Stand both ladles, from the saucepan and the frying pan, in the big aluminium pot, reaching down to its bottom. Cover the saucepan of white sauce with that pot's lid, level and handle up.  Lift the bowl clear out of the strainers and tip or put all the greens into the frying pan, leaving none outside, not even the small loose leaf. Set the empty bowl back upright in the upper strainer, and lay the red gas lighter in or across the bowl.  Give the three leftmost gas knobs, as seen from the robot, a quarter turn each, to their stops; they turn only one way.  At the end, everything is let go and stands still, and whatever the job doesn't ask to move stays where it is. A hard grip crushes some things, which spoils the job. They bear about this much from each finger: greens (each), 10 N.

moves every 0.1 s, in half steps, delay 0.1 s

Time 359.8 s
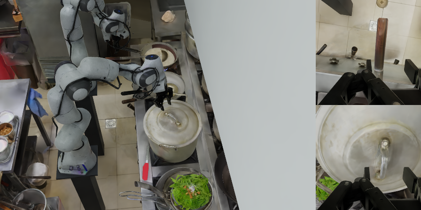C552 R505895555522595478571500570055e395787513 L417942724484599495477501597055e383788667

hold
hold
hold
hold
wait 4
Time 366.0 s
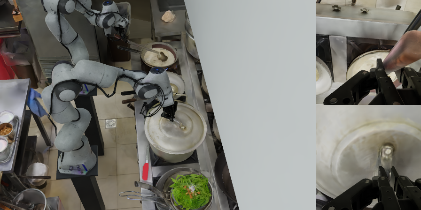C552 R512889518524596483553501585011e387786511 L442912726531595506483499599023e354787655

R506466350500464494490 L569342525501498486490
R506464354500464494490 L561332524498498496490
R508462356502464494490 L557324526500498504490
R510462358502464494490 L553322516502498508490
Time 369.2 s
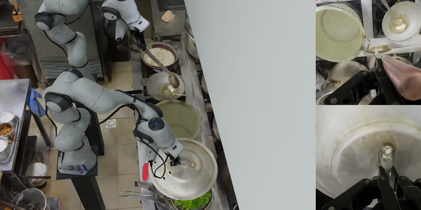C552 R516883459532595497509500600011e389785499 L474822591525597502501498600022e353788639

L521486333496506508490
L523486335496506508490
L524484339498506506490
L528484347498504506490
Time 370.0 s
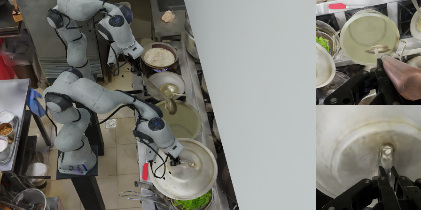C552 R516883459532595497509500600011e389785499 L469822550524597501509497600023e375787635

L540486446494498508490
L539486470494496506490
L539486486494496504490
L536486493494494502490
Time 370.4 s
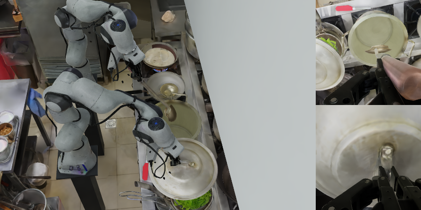C552 R516882459532595497509500600011e389785499 L470822544522598499511498599023e383788634

L534486497496494502490
L532486497496494502490
L532488497496494502490
L530490495496496502490
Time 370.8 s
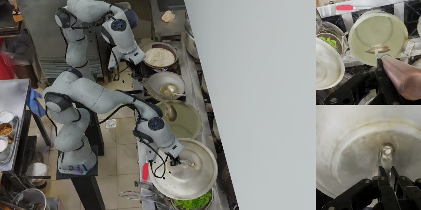C552 R516882459532595497509500600011e389785499 L471821544522597500510498600023e385788634

L526494493
L518496493
L510498494
L502498498
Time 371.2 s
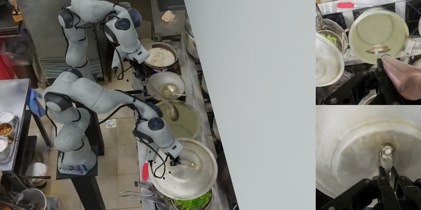C552 R516883459532595497509500600011e389785499 L475820543521598498508500600023e389789633

L496496502
L494496504
L494496504
L496498506
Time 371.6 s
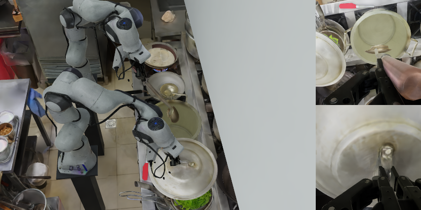C552 R516882459532595497509500600011e389785499 L475820543520598497509501600023e390790633

L498500508
L498500508
L498500508
L500500508
L500502508
L500502506
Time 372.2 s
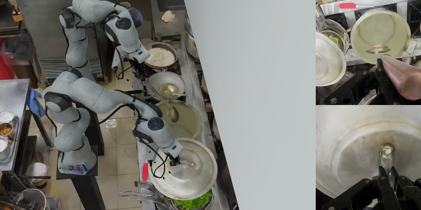C552 R516882459532595497509500600011e389785499 L474820543521598498509500600023e389789633

L502504506
L502504502
hold
hold
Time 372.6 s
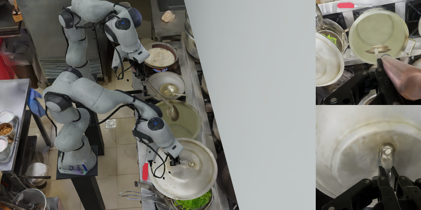C552 R516882459532595497509500600011e389785499 L474820544521598499508499600023e389789633

hold
L502498496
L502498496
L502498496
L502498496
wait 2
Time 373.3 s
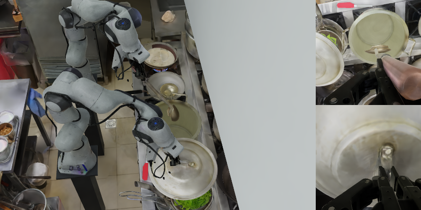C552 R516882459532595497509500600011e389785499 L474820544522598499508500600023e389789633

hold
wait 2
L496530498
L494560498498502498490
L490588500
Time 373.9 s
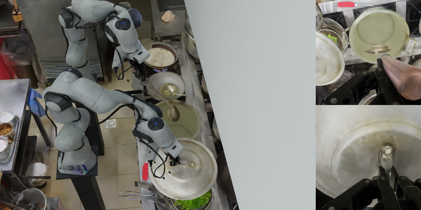C552 R516882459532595497509500600011e389785499 L475822543522597498509500600023e388789634

L486574505
L481576513502498498490
L480576511502498496490
L480586507
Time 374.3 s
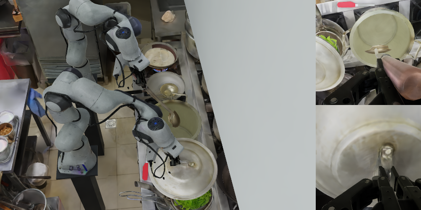C552 R516882459532595497509500600011e389785499 L475836542524597498509500600023e383788634

L480568507
L480572507500498498490
L482574507498498496490
L480586503
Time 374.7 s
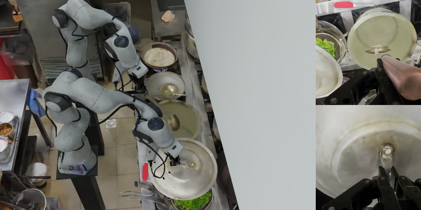C552 R516882459532595497509500600011e389785499 L474846542525597498510499600023e379787635

L480566505
L478570505498496498490
L480572501498496496490
L480582499498496496490
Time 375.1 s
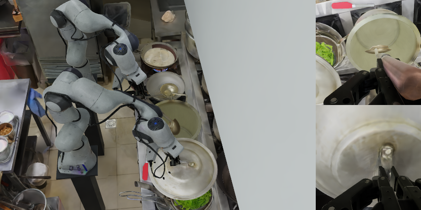C552 R516882459532595497509500600011e389785499 L473857543527596498511499599023e377787635

L480564499498496496490
L480568499500496496490
L480570495500496494490
L480580493500496492490
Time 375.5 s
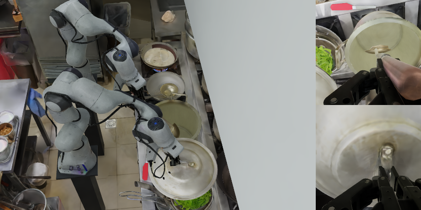C552 R516882459532595497509500600011e389785499 L472869543527596496510501599023e376787635

L482562493500496492490
L482568489500498494490
L484574487500498494490
L487588483500498494490
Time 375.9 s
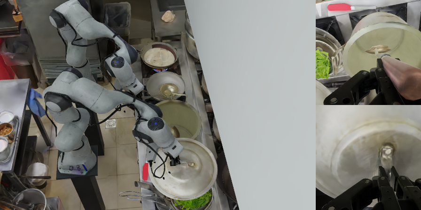C552 R516882459532595497509500600011e389785499 L470879544531595497510500600023e377787635

L487572479
L487580475
L489584472498500500490
L489590472498500498490
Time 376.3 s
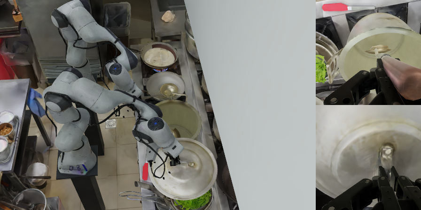C552 R516882459532595497509500600011e389785499 L470890545534594498509499600023e381787634

L487576469
L483570469
L487558471496498500490
L489550474
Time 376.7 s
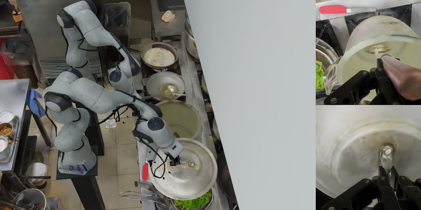C552 R516882459532595497509500600011e389785499 L469901544534594498509499600023e388789634

L491546476
L491540478
L489538478
L487540479498500500490
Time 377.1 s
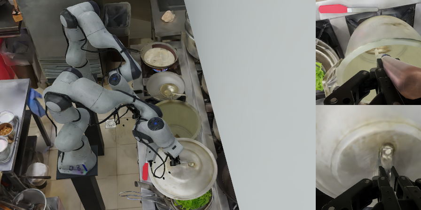C552 R516882459532595497509500600011e389785499 L470904543536593497509500600022e391790634

L485542481
L485544481
L485544483
L485540483
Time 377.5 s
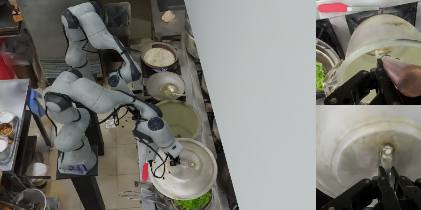C552 R516882459532595497509500600011e389785499 L470906543538592497510500599022e392790633

L485536483500498506490
L485532483500498506490
L487528483
L487526483
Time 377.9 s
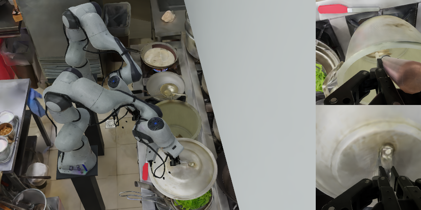C552 R516882459532595497509500600011e389785499 L469907543537593497510500599022e394791633

L487526483
L489524486
L494518488
L500508492
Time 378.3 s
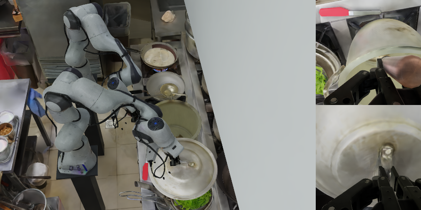C552 R516882459532595497509500600011e389785499 L467911541536593496509500600022e395791632

L504500496
L504494500
L502492502
L500492504
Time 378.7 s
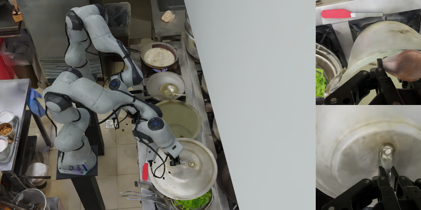C552 R516882459532595497509500600011e389785499 L468912540535594496509501600022e397792632

L500492504
L500492504
L500492504
L500494504
L500494504
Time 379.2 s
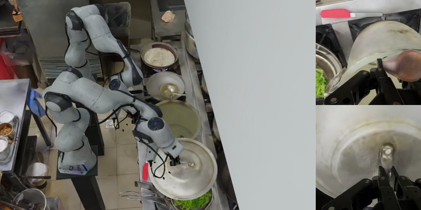C552 R516882459532595497509500600011e389785499 L468911540535594497509500600022e398792632

L500494504
L500494504500500498533
L500494504500500498533
L500494504500500498533
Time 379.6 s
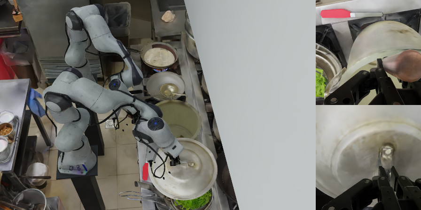C552 R516882459532595497509500600011e389785499 L468911540535594497509500600038e397792632

L498496504500500498524
L498498504500500498511
L496502504
L496506504
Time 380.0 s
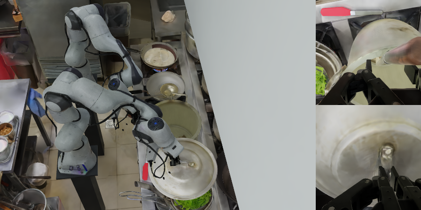C552 R516882459532595497509500600011e389785499 L468910540536593496509500600055e397792632

L496506504
L496506504
hold
hold
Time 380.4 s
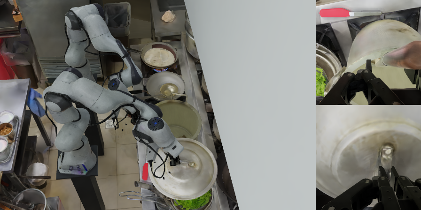C552 R516882459532595497509500600011e389785499 L468911541536593497509500600055e396792632

hold
L496484498
L490470498
L476434501
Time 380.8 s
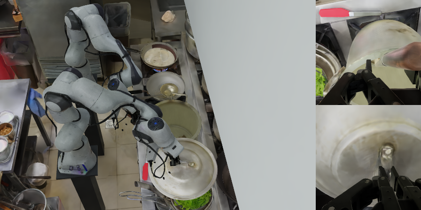C552 R516882459532595497509500600011e389785499 L468910541537593497509500600055e394791632

L460402504
L449372512
L445356522
L444360546502492506500
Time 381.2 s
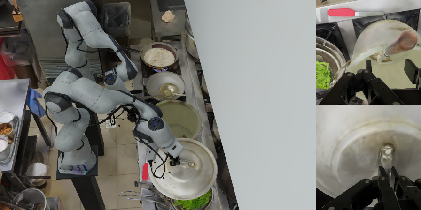C552 R516882459532595497509500600011e389785499 L462895539535593495508502600055e381788634

L443372568499484516500
L454412590495476526500
L466444601491472532500
L476478603486468537500
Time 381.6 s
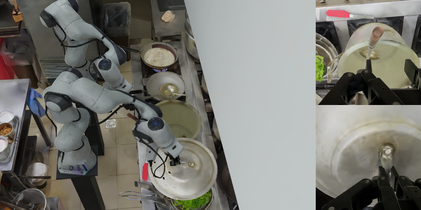C552 R516882459532595497509500600011e389785499 L456877553527596500492503600055e360787638

L480498599484468539500
L480504593482468541500
L478504589482470541500
L476500587480470541500
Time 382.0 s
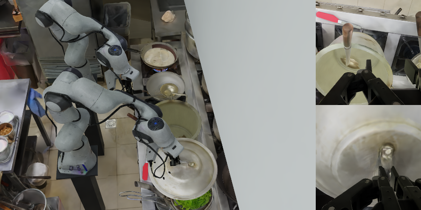C552 R516882459532595497509500600011e389785499 L455877568512599498474505596055e355787641

L475498585480470541500
L476500587480468539500
L478504587480468539500
L482518587478468539500
